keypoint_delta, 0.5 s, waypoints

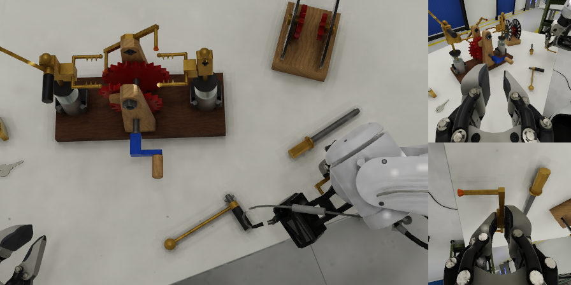R 191 871 245, 5 96 28, -57 -20 80, 10. L -227 756 125, 61 -4 79, 79 -1 -61, 20. Camera 925, 0 95 31, 100 0 0

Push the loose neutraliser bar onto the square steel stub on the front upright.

R487482524498503449520514439 L499499500498502502505501497
